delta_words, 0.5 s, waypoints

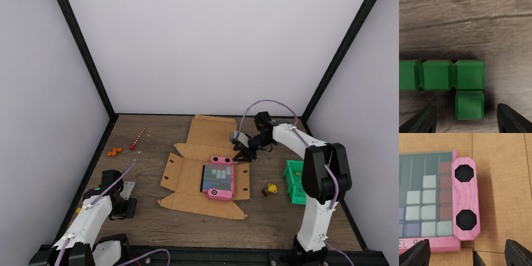R 172 701 523, -61 78 9, 15 1 99, 55. L -276 785 304, 3 97 23, 100 0 -10, 45. Camera 804, 1 73 68, 100 -1 0

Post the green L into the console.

R right 0 tipaway 0 open 1 L right 2 down 3 away 4 tipaway 1 cw 1 open 1
